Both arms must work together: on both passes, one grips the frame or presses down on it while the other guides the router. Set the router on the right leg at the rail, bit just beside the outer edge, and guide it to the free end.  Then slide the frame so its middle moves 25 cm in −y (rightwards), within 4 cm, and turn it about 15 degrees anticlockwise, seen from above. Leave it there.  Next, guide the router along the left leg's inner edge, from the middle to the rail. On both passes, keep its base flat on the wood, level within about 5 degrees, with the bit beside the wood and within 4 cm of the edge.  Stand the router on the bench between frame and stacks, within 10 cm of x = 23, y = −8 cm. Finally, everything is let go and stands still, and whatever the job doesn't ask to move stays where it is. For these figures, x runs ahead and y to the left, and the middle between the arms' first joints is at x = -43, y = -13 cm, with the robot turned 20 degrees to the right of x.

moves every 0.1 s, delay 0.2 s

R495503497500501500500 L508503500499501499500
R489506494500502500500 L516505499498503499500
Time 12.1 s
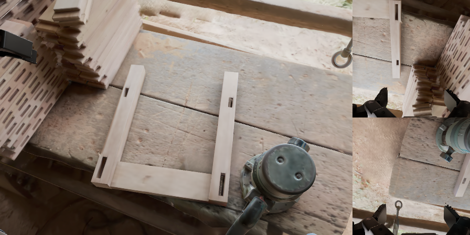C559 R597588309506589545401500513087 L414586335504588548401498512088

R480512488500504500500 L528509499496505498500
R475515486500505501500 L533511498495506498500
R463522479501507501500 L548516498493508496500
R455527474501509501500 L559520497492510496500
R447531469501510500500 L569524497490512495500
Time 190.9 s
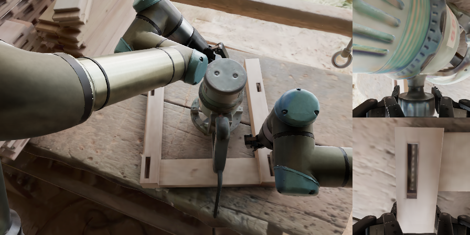C559 R547688331502598519400502500051 L519661379560579486422562510053

R506498504 L504501502
R506498504 L505501502
R507498504 L505501502
R506497505 L505502502500499499490
R507498505500499500490 L505501502
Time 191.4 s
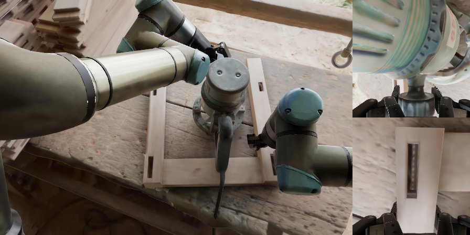C559 R549688332502598519400502500051 L521661380560578486422562509053

R507498505 L505501502
R507498504 L505501501
R506498504 L505502501
R507497504 L505501501
R507497504501499500490 L505502502
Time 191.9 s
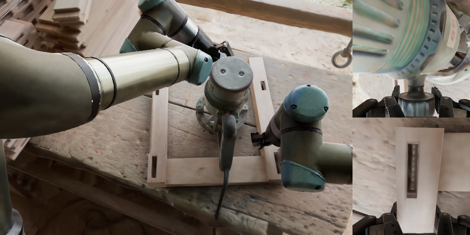C559 R552688333502598518400502499051 L523661381561578487422563509053

R507497505 L505501502
R506497505 L504502502500499500490
R507497505 L504501502
R507498505 L505502502
R507498505 L505502502
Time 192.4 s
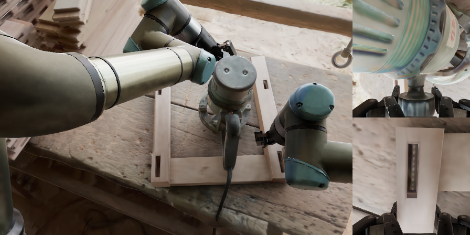C559 R554687334502598519400502498051 L525661381562578487423563508053

R507498505501499500490 L505502502499499500490
R507497505 L505502501
R507497505 L505501501
R506497505 L505501501
R507498505 L505501502500500499490
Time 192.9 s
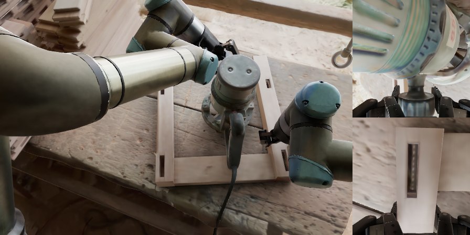C559 R557687335501598519400502497051 L527661382562578487423563507053

R507498504501499499490 L505502501
R507498505 L505501501
R507497505 L505501501
R507497505 L505501502500499500490
R508497505 L505502502
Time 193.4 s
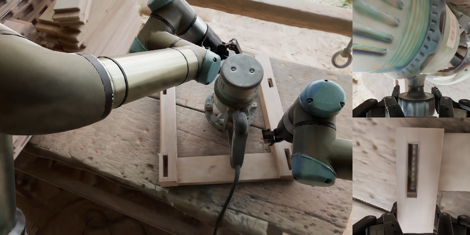C559 R559687336502598519400502495051 L530661383563577487423564507053

R508497505 L505502502
R507498505501499500490 L505501502
R507498505 L505501502
R507498505 L505502502500499500490
R507497504 L505502502
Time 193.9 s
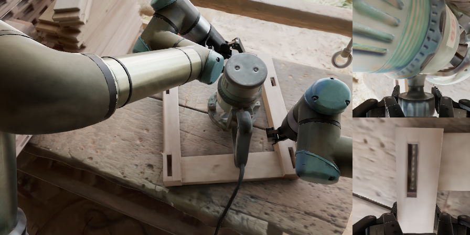C559 R562687337501598519400502495051 L532661383563577488423564507053

R507497504 L505502502
R507497505 L505501501
R507497505501499500490 L505501502500499499490
R507498505 L505501502
R507498505 L505502502
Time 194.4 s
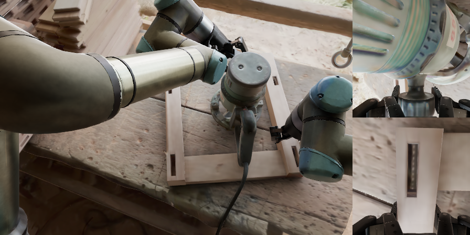C559 R565687338501598519400502494051 L534661384563577489423564506053

R507498504 L505501501
R508497505 L505501501
R507497505501499500490 L505501501
R507497505 L505502502
R507497505 L505502502500499500490
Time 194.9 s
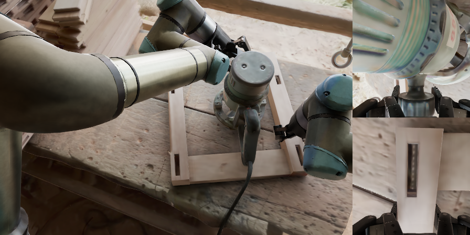C559 R567687339501598519400502493051 L536661385564576489424565506053

R507498504 L505502502
R507498505 L505501502
R507498505 L505501501
R508497505501499499490 L505501501
R508497504 L505502501
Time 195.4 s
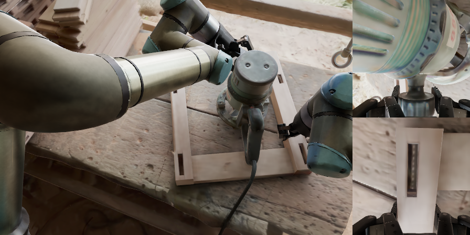C559 R570687340500598519400502492051 L539661385564576490424565505053

R508497505 L505502502500499500490
R507498505 L504502502
R507498505 L505502502
R507497504501499500490 L505502501
R508497505 L506501501500499499490
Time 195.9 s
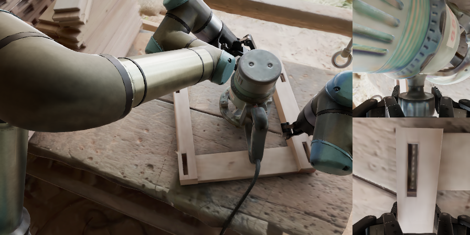C559 R572687341501598519400502491051 L541661386564576490424565504053

R508498505 L505501502
R508498505 L505502502
R507498504 L505502501
R508497504 L505501501
R508497505500499500490 L505502502
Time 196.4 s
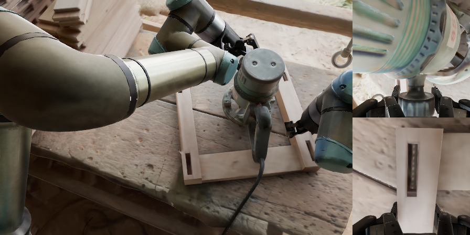C559 R575687342500598519400502490051 L543661387565575491425565504053

R508497505 L505502502
R507498505 L505502502499499500490
R507498504 L504502501
R507498505 L505501501
R507498504501499499490 L505501501
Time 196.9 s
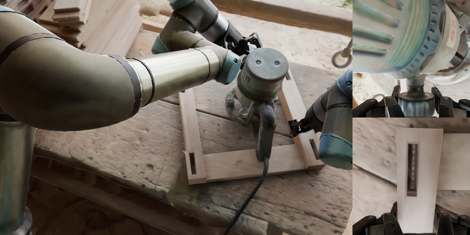C559 R578687343500598518401502489051 L545661387565575491425566503053

R506498504 L504501501
R506498503 L503502501
R506498503 L503502501
R506498503 L503502501500499500490
R504498503 L502502501
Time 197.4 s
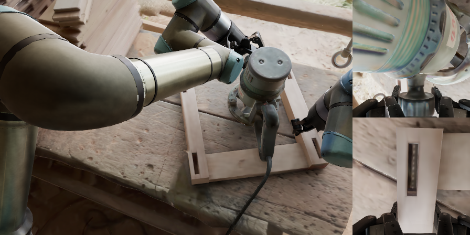C559 R580687343500598519401502488051 L547661388565575491425566503053

R504498503 L502502501
R504498503 L502502500
R505498503 L503501500
R505498503 L503501500
R504498503 L502502500
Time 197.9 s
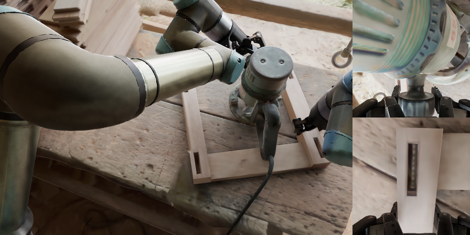C559 R581687344500598519401502488051 L548661388566575492425566502053

R500500500 L500500500
R500500500 L500500500
R499500499
R499499498
R499499498
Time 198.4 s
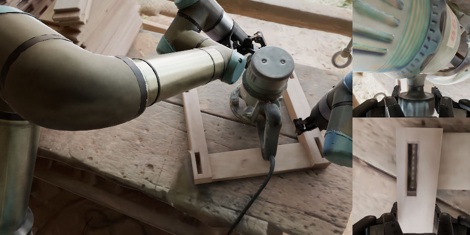C559 R581687344500598519401503489051 L548661388565575492425566502053

hold
hold
hold
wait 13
R500499500499500500521
R500499500499500500521
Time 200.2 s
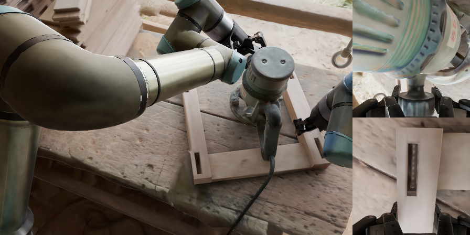C559 R581687343500598519401503489051 L548661388565575491425566502053

R500499500500500500521
R500499500500500500514
hold
hold
hold
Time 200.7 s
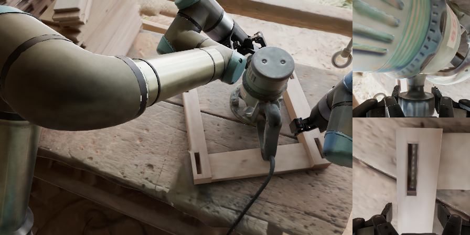C559 R581686343500598518401502489071 L548661388565575491425566502053

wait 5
R500495499
R500491498
R500478496
R500469494
R500452491
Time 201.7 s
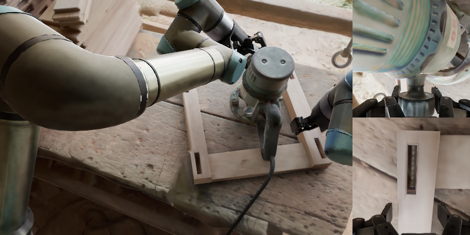C559 R581683343500598518401502489071 L548661388565575491425566502053

R500443489
R495436483503501501500
R490437478505501502500
R481441472508502503500
R476444470508502504500
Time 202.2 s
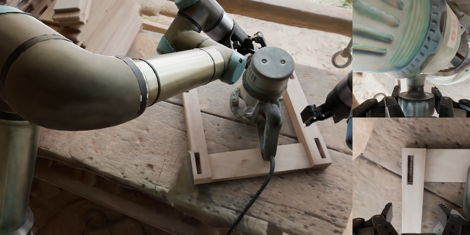C559 R579657336499598521401502489071 L548661388565575491425566502053

R461459469509503504500
R449471471508502504500
R440495478507502503500
R441508486506502503500
R458525497504501502500
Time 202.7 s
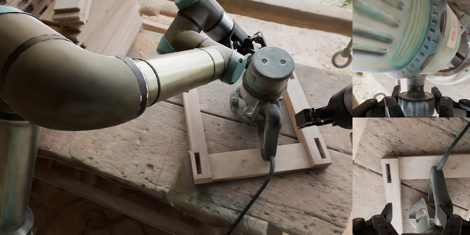C559 R561640323495594534400497493071 L548661388565575491425566502053

R474530504503501501500
R491527508
R495519506
R500509503
R499505500
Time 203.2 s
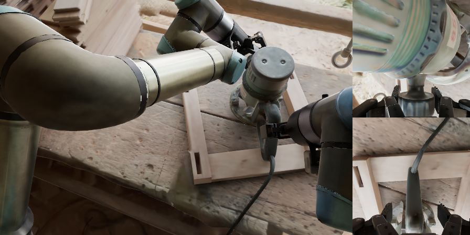C559 R549650324494592538400496494071 L548661388565575491425566502053

hold
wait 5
R500503501
R500505502
R500512505500500500494
R499517507500500500494
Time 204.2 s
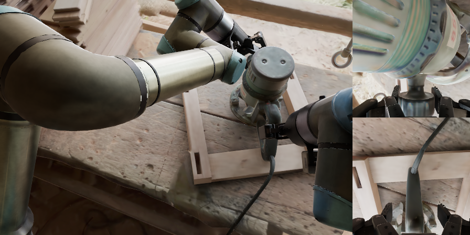C559 R548652324494592538400496494071 L548661388565575491425566502053

R498525509500500500489
R498528511500500500494
R498527510499500500492
R499522509
R499515506
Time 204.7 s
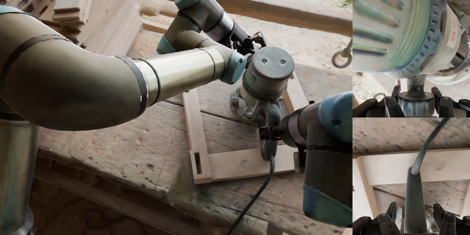C559 R548662329494592538400496494060 L548661388565575491425566502053

R500510504
R499505501
R500502500
hold
hold
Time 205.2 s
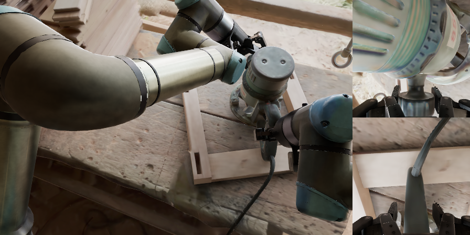C559 R547667330494593537400496494057 L548661388565575491425566502053

hold
R500500500500500500460
R500500500500500500460
R500500500500500500460
R500500500500500500461
R500500500500500500466
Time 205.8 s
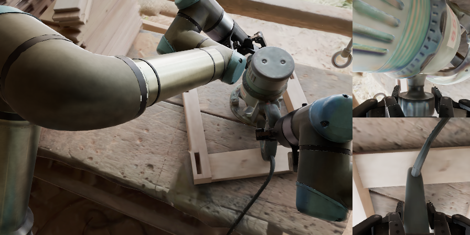C559 R547667330494593537400496494035 L548661388565575491425566502053

R500500500500500500465
R500500500500500500466
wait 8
R500497501 L500497500
R500494501 L500494501
R500485501 L500486501499500499490
R499477502499501499490 L500479502
R494467503 L495471502498501499490
